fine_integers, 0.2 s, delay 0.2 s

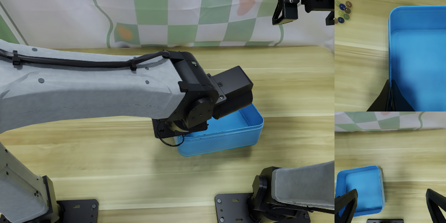R 272 -270 293, 44 1 -90, -1 -100 -2, 98. L 181 -41 93, 43 6 -90, 15 -99 1, 3. Camera -77 -3 557, 52 -5 -85, -4 -100 3
27173,-27023,29325,-30431,218,-7015,9820,18113,-4068,9335,-30297,-2240,-6896,280

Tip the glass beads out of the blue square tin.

27182,-27021,29348,-30428,220,-7030,9820,18396,-3238,6186,-28765,-1344,-11251,0
